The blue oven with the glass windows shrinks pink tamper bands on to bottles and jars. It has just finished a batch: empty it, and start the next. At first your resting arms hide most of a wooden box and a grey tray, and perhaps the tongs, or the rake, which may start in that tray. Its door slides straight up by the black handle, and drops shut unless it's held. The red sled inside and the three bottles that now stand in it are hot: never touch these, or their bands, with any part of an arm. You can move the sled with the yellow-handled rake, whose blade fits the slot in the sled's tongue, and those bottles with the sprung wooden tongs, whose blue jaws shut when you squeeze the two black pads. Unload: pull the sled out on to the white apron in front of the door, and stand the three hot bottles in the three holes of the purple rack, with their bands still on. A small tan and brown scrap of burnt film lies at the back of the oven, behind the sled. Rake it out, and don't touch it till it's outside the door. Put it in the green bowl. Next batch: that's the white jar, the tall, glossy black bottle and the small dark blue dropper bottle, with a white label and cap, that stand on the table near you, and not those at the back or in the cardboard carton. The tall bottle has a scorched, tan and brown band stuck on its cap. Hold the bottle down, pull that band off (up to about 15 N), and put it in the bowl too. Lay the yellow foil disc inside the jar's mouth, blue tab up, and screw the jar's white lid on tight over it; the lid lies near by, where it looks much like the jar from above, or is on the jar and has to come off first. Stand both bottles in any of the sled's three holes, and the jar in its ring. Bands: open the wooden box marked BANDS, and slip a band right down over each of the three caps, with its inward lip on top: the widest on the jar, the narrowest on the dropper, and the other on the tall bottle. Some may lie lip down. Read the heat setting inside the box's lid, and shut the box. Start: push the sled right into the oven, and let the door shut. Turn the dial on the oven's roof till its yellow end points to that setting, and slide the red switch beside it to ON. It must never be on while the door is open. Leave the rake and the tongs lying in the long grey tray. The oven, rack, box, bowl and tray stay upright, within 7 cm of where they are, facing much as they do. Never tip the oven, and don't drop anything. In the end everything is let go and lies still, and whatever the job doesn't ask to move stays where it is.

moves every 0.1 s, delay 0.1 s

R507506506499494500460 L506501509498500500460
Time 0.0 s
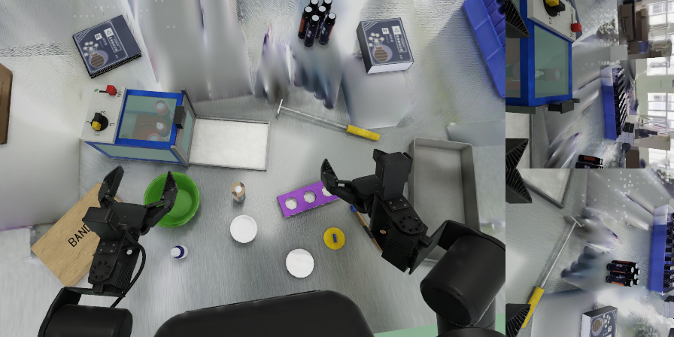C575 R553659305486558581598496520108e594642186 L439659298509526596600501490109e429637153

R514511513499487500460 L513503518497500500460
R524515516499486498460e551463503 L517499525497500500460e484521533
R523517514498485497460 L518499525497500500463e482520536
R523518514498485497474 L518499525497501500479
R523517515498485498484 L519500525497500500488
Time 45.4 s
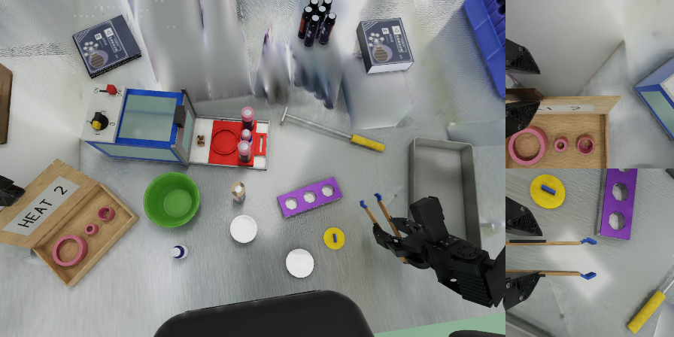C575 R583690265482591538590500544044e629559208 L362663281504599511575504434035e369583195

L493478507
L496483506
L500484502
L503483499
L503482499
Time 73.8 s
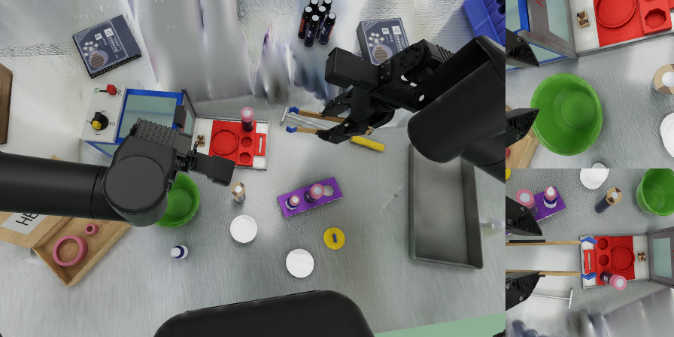C575 R535648318462592507515499599045e612600256 L448668292477597505478500402052e397583261

R487513518
R489519514500499499500
R490526515501498499500
R490527511
R493529509499499500500
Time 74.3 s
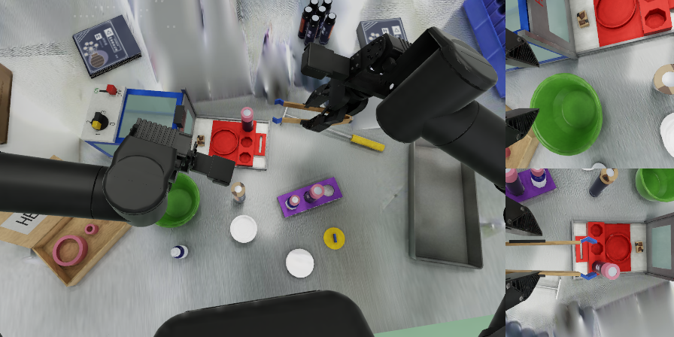C575 R529657325463593506513498599045e606603261 L448668292477597505478500402052e397583261

R492532510499498500500
R493533508
R493533508
R492535510500499500500
R493534508
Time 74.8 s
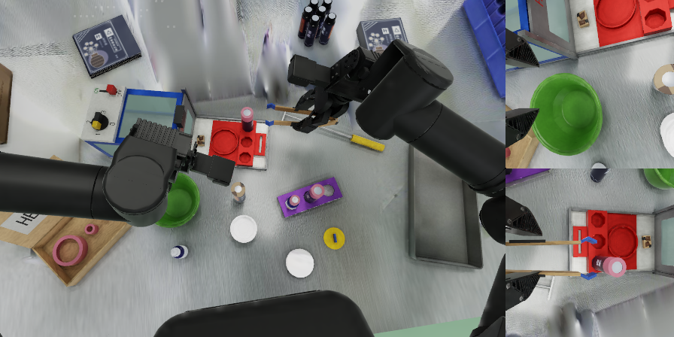C575 R526672331463593506511498599045e601609263 L448668292477597505478500402052e397583261

R494530507499498500500
R495525507
R496521506
R497512502
R497510502
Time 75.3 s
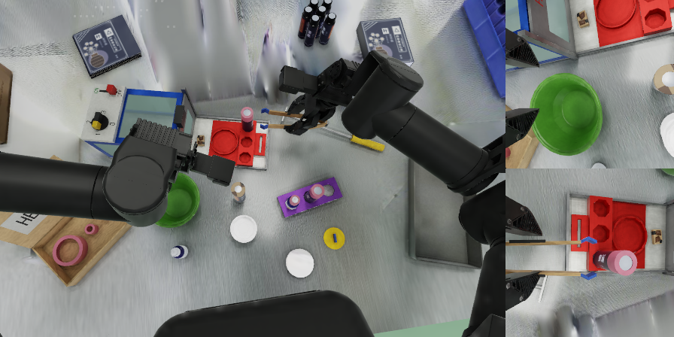C575 R523684334463593504509499600045e596614264 L448668292477597505478500402052e397583261

R497510504
R498511503
R498509502500499500500
R498507502
R498507502
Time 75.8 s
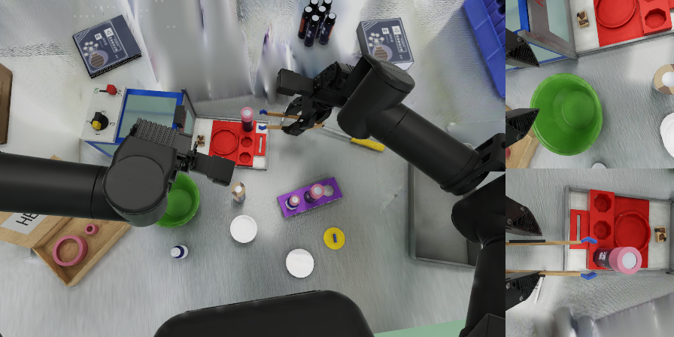C575 R522688336463593504508499600045e594615264 L448668292477597505478500402052e397583261

R498507502
R498507502
R499505501
R500502500
hold
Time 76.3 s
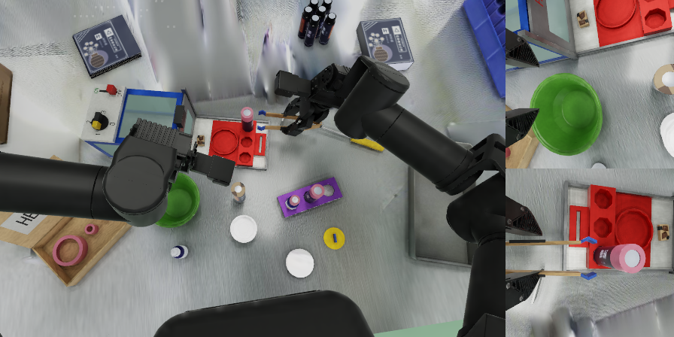C575 R521691336463593504508499600045e592616265 L448668292477597505478500402052e397583261

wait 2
R494501500
R488501499
R485500499
R486499501
R487499502
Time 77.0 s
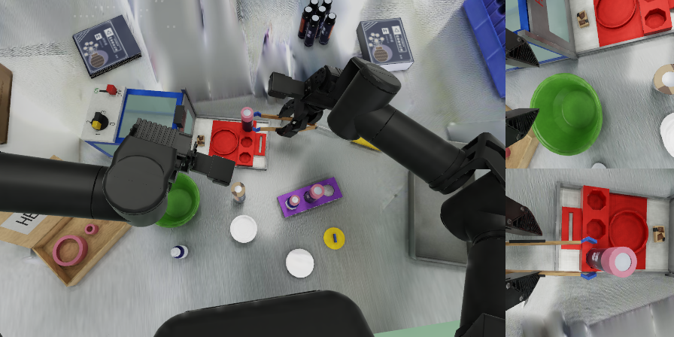C575 R517691336463593504508499600045e590617266 L448668292477597505478500402052e397583261

R487499502
R487499502
R487499502
R493500502500500500476
R498500501500500499476
